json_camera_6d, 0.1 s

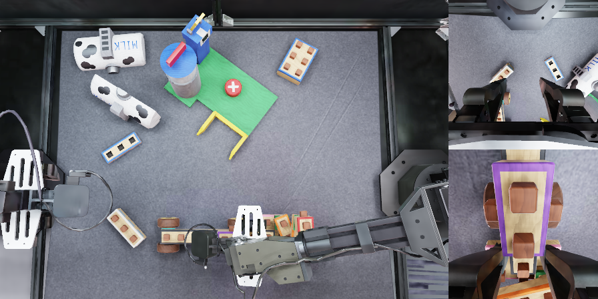R 72 195 758, 18 11 98, 0 -99 11, 31. L -314 85 633, 4 12 99, 0 -99 12, 53. Camera 844, 0 -12 -99
{"right": {"position": [0.072, 0.195, 0.758], "rotation": [-0.984, 0.015, 0.180, 0.005, -0.994, 0.110], "gripper": 0.031}, "left": {"position": [-0.314, 0.085, 0.633], "rotation": [-0.999, 0.006, 0.039, -0.001, -0.993, 0.119], "gripper": 0.053}}

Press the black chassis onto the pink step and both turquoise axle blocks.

{"right": {"position": [0.067, 0.196, 0.751], "rotation": [-0.988, 0.008, 0.154, 0.010, -0.993, 0.117], "gripper": 0.000}, "left": {"position": [-0.312, 0.086, 0.639], "rotation": [-1.000, 0.003, 0.011, -0.001, -0.993, 0.119], "gripper": 0.054}}
